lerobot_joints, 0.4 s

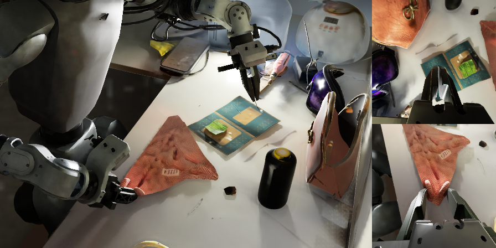R joints 15 -29 2 -27 -13 10 65, 137 -113 10, 23 67 -70, 95 -32 1, 36. L joints -23 58 -4 -24 -8 58 -55, 284 188 73, 43 -39 -82, -80 -58 -15, 2. Camera 478 -605 638, -32 72 -62, 91 41 0
{"right_j1.pos": 15.2, "right_j2.pos": -28.9, "right_j3.pos": 2.1, "right_j4.pos": -27.3, "right_j5.pos": -12.9, "right_j6.pos": 10.3, "right_j7.pos": 65.1, "right_grip.pos": 45, "left_j1.pos": -22.7, "left_j2.pos": 57.8, "left_j3.pos": -4.0, "left_j4.pos": -24.0, "left_j5.pos": -7.7, "left_j6.pos": 57.6, "left_j7.pos": -54.6, "left_grip.pos": 2}

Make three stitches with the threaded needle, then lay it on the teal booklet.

{"right_j1.pos": 15.2, "right_j2.pos": -28.9, "right_j3.pos": 2.1, "right_j4.pos": -27.3, "right_j5.pos": -12.9, "right_j6.pos": 10.3, "right_j7.pos": 65.1, "right_grip.pos": 0, "left_j1.pos": -2.5, "left_j2.pos": 38.7, "left_j3.pos": 13.9, "left_j4.pos": -17.3, "left_j5.pos": -10.7, "left_j6.pos": 42.0, "left_j7.pos": -44.9, "left_grip.pos": 0}
